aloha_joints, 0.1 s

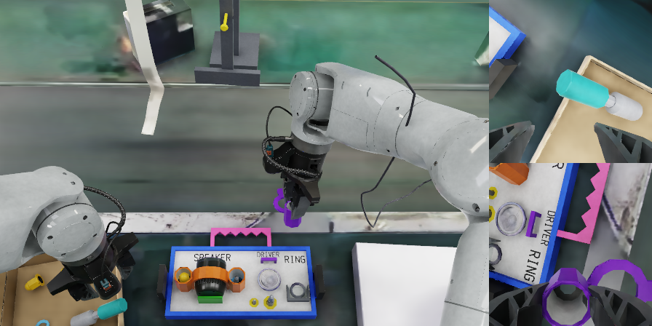R joints 24 -73 -49 -71 62 14 74, 432 -98 99, -31 14 -94, 94 21 -27, 33. L joints 111 40 -99 -130 -18 -8 -55, 275 239 101, -3 -2 -100, -60 80 0, 47. Camera 0 11 855, 58 -1 -81, 0 -100 1
[1.934, 0.700, -1.732, -2.269, -0.313, -0.144, -0.957, 0.59, 0.422, -1.279, -0.857, -1.231, 1.086, 0.236, 1.290, 0.41]

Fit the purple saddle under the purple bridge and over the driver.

[1.719, 0.591, -1.446, -2.299, -0.143, -0.258, -0.965, 0.60, 0.468, -1.229, -0.818, -1.401, 1.143, 0.400, 1.286, 0.00]
